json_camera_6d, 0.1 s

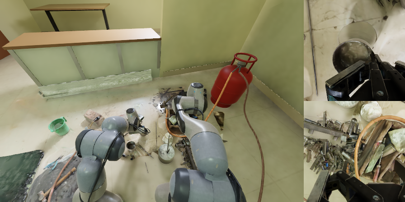R 272 143 915, 6 67 74, -41 -66 63, 88. L -122 309 1179, 13 68 72, -99 16 2, 5. Camera 1115, -1 -71 -71
{"right": {"position": [0.272, 0.143, 0.915], "rotation": [-0.908, 0.342, -0.241, -0.415, -0.656, 0.631], "gripper": 0.088}, "left": {"position": [-0.122, 0.309, 1.179], "rotation": [0.102, 0.711, -0.696, -0.986, 0.164, 0.024], "gripper": 0.005}}

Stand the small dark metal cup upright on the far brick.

{"right": {"position": [0.271, 0.143, 0.915], "rotation": [-0.908, 0.343, -0.240, -0.414, -0.656, 0.631], "gripper": 0.088}, "left": {"position": [-0.174, 0.239, 1.151], "rotation": [0.196, 0.693, -0.694, -0.974, 0.222, -0.053], "gripper": 0.000}}
